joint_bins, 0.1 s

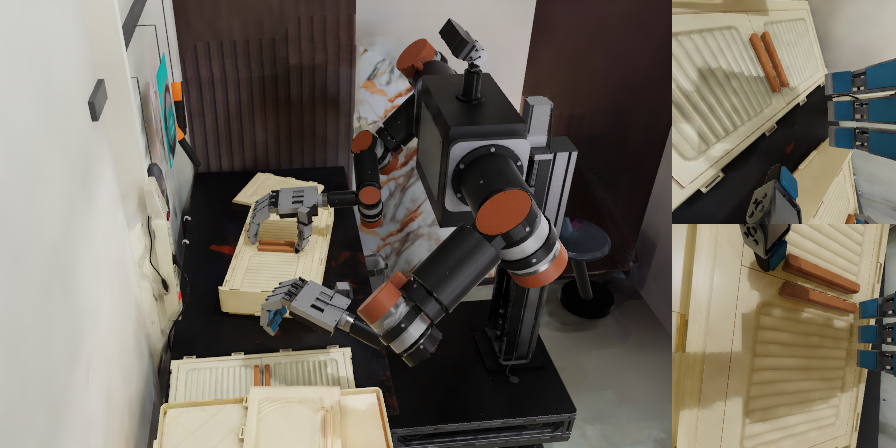R joints 136 -96 -15 68 -34 -92 -73, 468 -152 92, 2 -1 -100, -77 64 -2, 110, tips -101 -43 147, -144 -174 141, -115 -191 139, -86 -208 136. L joints -145 -68 32 94 71 -79 49, 446 237 133, 27 -20 -94, 96 2 27, 56, tips -100 60 138, -109 131 141, -81 146 139, -50 154 133. Camera 501 1559 1322, -9 -82 -56, -99 11 0

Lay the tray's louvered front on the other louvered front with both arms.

128 128 128 128 128 128 128 203 128 128 128 128 128 128 128 128 128 128 128 128 128 128 128 128 128 128 128 99 128 128 128 128 128 128 128 128 128 128 128 128
